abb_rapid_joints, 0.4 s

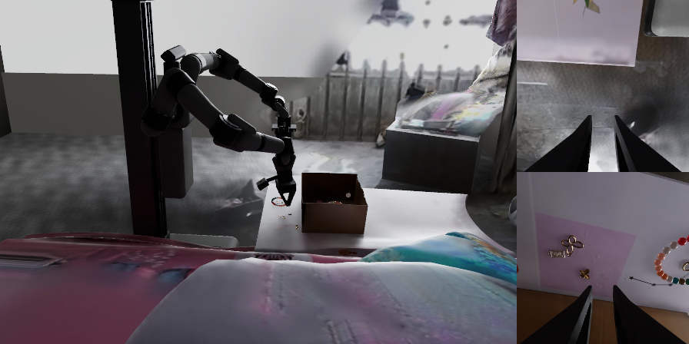R joints -58 27 -74 -87 -57 -42 -57, 415 -27 43, 11 0 -99, -22 97 -3, 20. L joints -70 75 -75 -116 2 32 -65, 382 280 171, 0 0 -100, -100 -2 0, 20. Camera 485 -1816 819, -10 93 -34, 99 10 0
T_ROB_R: MoveAbsJ [-57.8,26.8,-74.3,-87.0,-56.7,-41.8,-57.2], vmax, fine, tool0;
T_ROB_R: g_MoveTo 19.6;
T_ROB_L: MoveAbsJ [-69.9,74.5,-75.3,-116.0,2.4,31.7,-64.9], vmax, fine, tool0;
T_ROB_L: g_MoveTo 20.5;

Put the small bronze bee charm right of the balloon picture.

T_ROB_R: MoveAbsJ [-56.2,29.0,-73.9,-85.7,-63.3,-42.1,-51.6], vmax, fine, tool0;
T_ROB_R: g_MoveTo 21.0;
T_ROB_L: g_MoveTo 21.1;
